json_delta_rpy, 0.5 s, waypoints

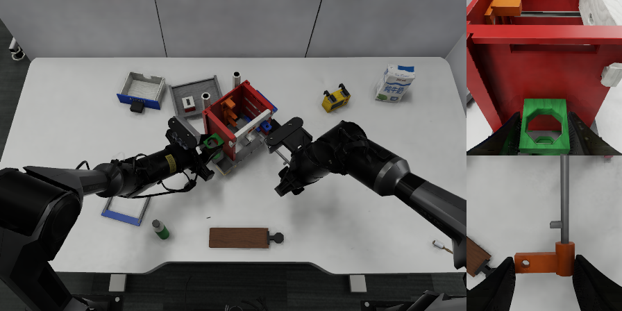R 273 -104 141, 18 16 -97, 66 -75 0, 44. L 367 72 94, 58 -65 -49, -75 -66 0, 32. Camera -14 16 840, 43 1 -90, 2 -100 0

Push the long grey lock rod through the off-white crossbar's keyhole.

{"right": {"position": {"x": 5.8, "y": 9.2, "z": 4.2}, "rotation": {"roll": 0.8, "pitch": -1.1, "yaw": 0.1}, "grip": 0.00}, "left": {"position": {"x": 0.1, "y": 0.1, "z": 0.1}, "rotation": {"roll": 0.0, "pitch": 0.0, "yaw": 0.1}, "grip": 0.00}}
